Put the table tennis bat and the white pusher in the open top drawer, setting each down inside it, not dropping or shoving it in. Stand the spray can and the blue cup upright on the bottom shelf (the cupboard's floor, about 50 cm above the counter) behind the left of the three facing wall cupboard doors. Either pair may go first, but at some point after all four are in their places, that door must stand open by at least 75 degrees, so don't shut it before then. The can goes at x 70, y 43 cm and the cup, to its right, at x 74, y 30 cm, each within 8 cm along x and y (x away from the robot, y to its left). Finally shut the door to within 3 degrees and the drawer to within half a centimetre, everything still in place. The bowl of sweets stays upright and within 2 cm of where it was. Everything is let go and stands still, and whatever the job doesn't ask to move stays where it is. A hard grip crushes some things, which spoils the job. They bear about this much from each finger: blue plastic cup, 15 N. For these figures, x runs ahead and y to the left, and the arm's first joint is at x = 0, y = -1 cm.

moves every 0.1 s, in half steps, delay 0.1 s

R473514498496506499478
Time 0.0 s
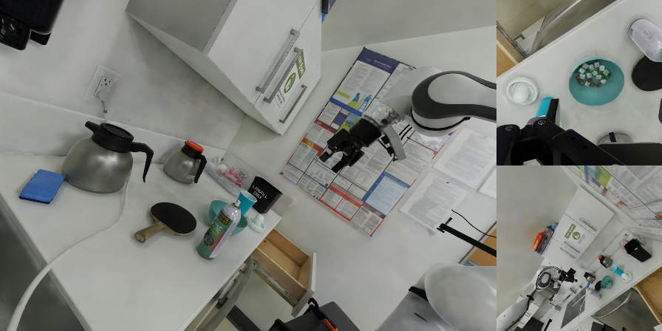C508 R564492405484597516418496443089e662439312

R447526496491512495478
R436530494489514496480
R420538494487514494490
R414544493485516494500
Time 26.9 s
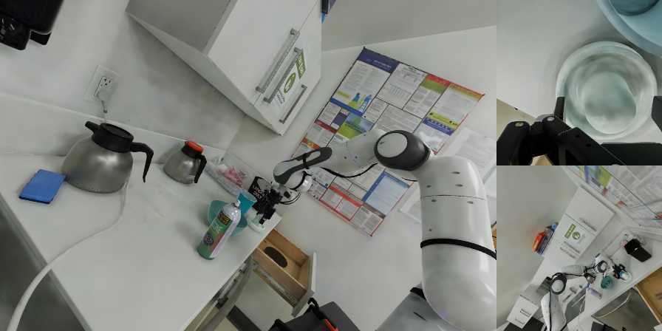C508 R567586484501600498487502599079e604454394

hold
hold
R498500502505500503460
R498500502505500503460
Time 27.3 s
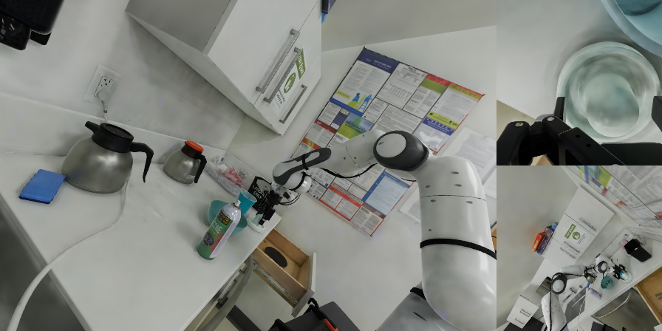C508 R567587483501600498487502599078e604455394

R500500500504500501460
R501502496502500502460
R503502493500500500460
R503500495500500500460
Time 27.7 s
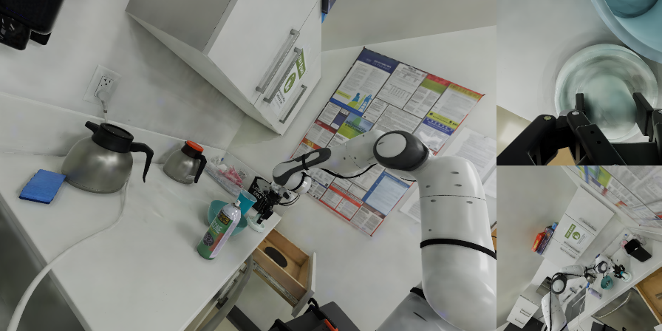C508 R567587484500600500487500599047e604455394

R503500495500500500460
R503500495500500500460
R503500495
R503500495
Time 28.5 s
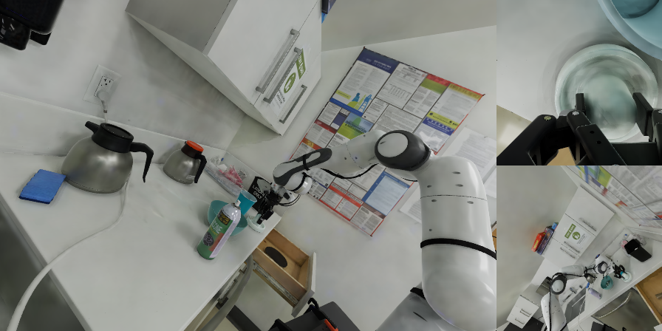C508 R567587484500600500487500599047e605454394

R534434495500498498490
R541416504
R535428505
R527448502
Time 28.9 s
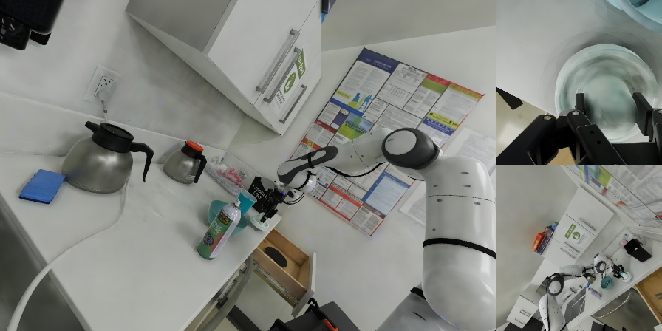C508 R570581483499600501487499599047e607451392

R518470499
R512484498
R506490501
R503492504
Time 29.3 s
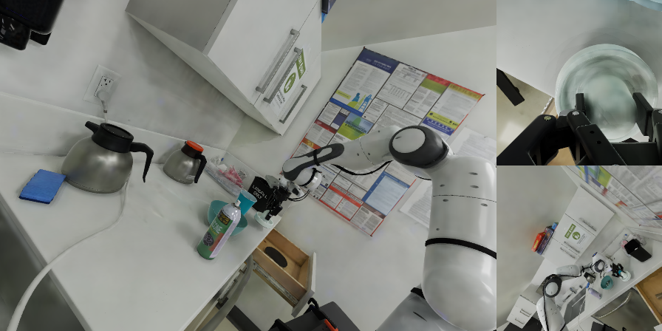C508 R573577483500600500487500599047e609448390

R499494504
R497496505
R495496505
R495498505
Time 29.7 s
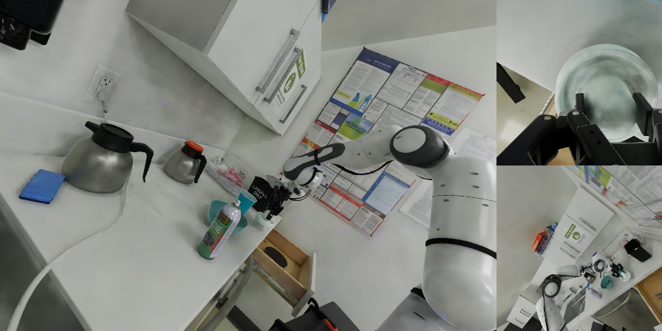C508 R573576483500600500486500599047e609448389

R497500505
R499500504
R501502504
R501502504
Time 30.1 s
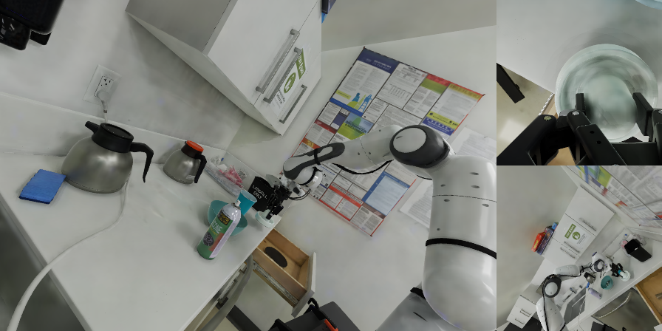C508 R573576483500600500486500599047e609448389

R498502502
R498504502
R498504502
R498504502
R498504502
R498504502
R498504502
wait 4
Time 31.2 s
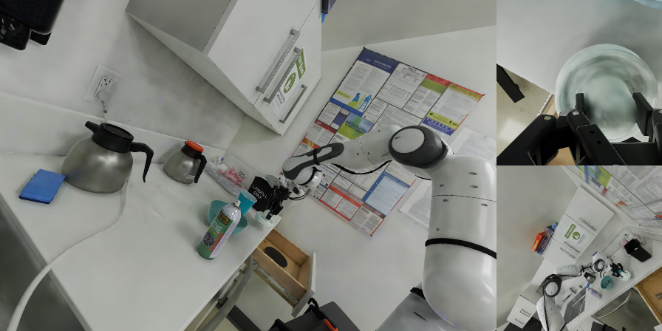C508 R573576484501600500486500599047e610448390

hold
R530498495501504504490
R559496491501504506490
R575496486501504508490
R591498484502504510490
R594500479502504512490
R598502477504506512490
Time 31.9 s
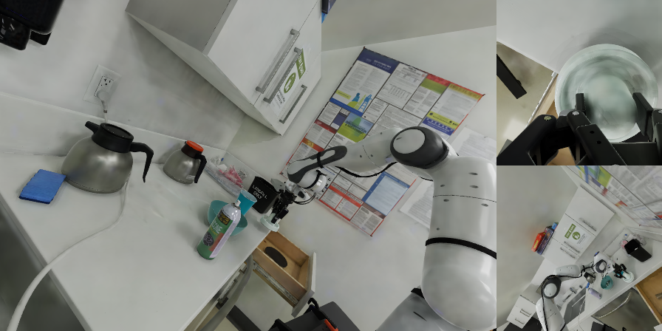C508 R583577485500600499488501599047e612447390

R571500477504504510490
R568512479503504508490
R564522484503504506490
R571534487505504505490
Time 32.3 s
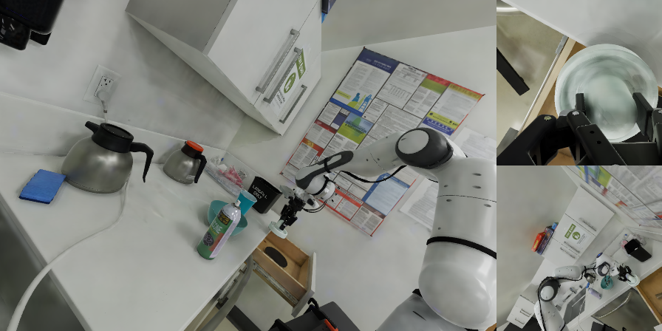C508 R597579483499600498491502600047e617446390

R563534490505502505490
R553532492505502505490
R553542492505502503490
R557552491505504503490
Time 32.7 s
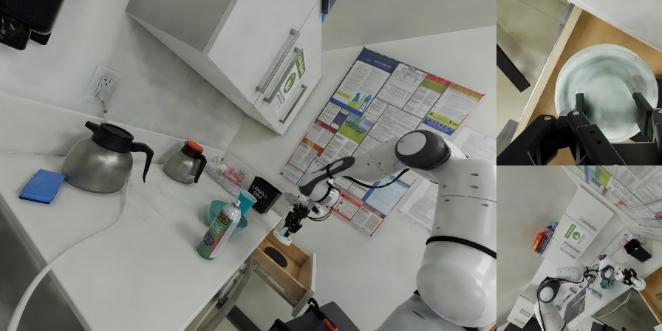C508 R606584483498600498493502600047e619447392

R567562491504504501490
R556550493504502501490
R558554493504502501490
R558556493507504503490
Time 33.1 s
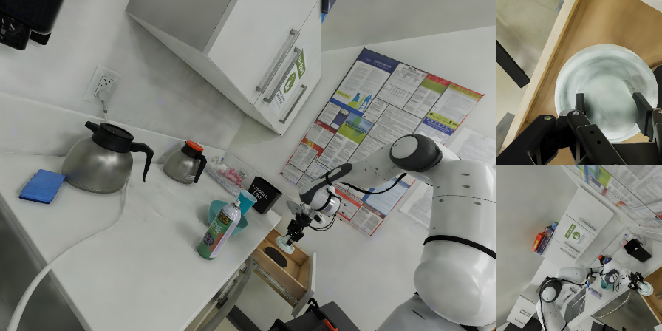C508 R614591482499600498495502600047e620449395

R564564492507504503490
R549552492505502503490
R548556498505502503490
R546560507505502503490
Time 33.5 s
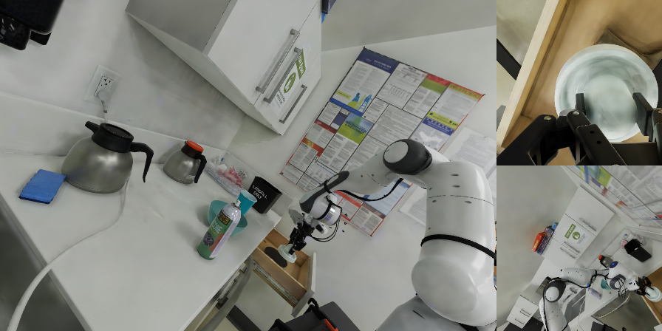C508 R622600481500600498496502600047e621453400

R549568515507504503490
R539556516507504503490
R539564514507502503490
R536572512507502503490
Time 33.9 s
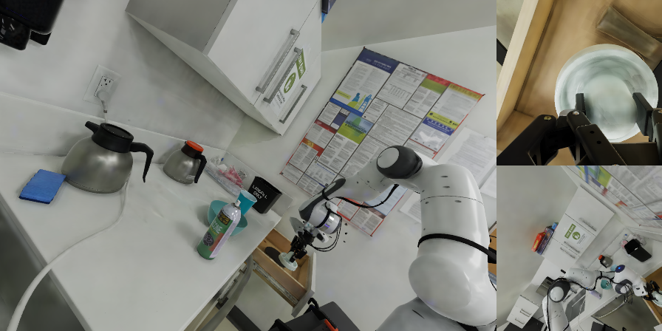C508 R630609482500600499498501600047e623458406

R536576509505502503490
R530562507
R522558509
R512552510507500503490
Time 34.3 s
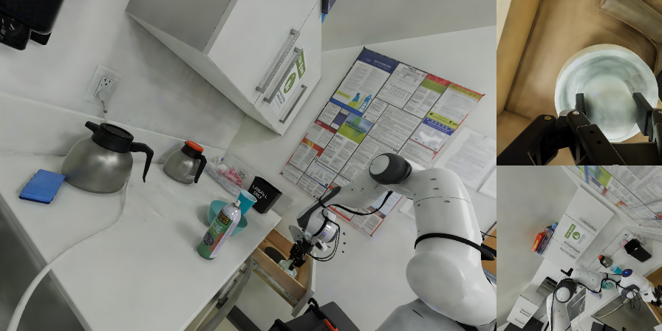C508 R635618481500600499499501600047e625464410

R506546511507500503490
R504536510507500503490
R503532508507502503490
R503526508507502503490
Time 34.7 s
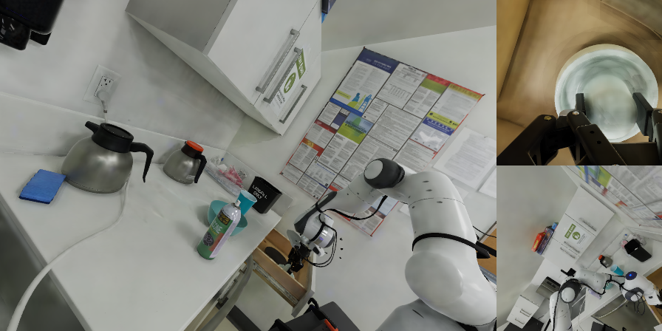C508 R636624482500600499499501600047e626469413

R503524508
R503522506
R504516499504500501490
R503512493502502500490
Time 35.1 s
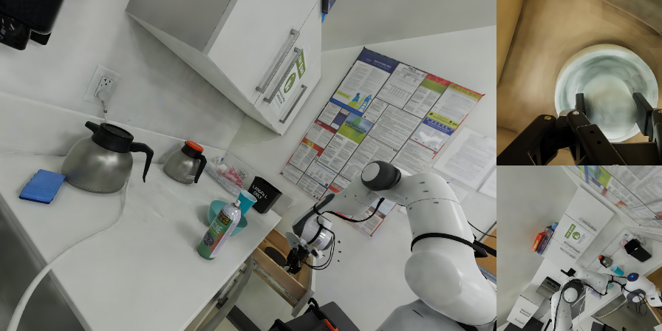C508 R636628482500600499500501600047e626471415

R505508491
R505508491
R505508491
R505508491
R505508491
R505508491
